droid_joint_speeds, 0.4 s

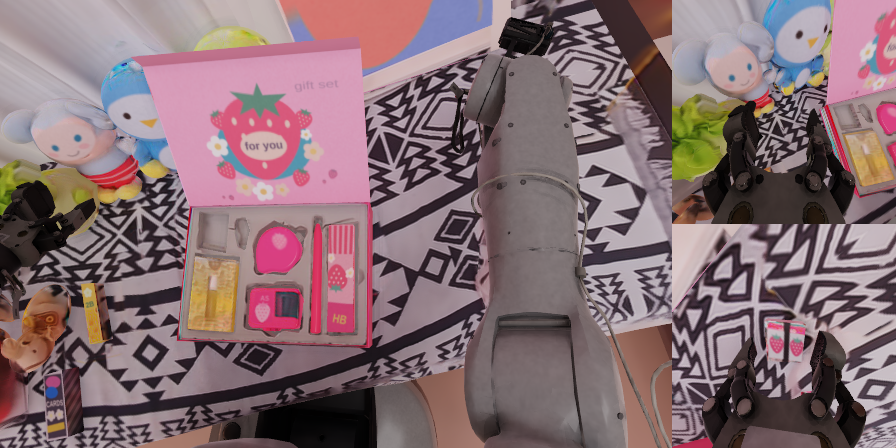R joints -41 -72 71 -45 -62 22 56, 588 -360 23, 39 -15 -91, -35 -94 1, 78. L joints 68 -3 -31 -129 11 31 4, 381 299 188, 79 -16 -59, -20 -98 0, 65. Camera 246 -201 705, 20 17 -96, 5 -99 -16

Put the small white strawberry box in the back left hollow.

[0.00, 0.00, 0.00, 0.01, 0.00, 0.00, 0.00, 0.90, 0.00, 0.00, 0.00, 0.00, 0.00, 0.00, 0.00, 0.45]
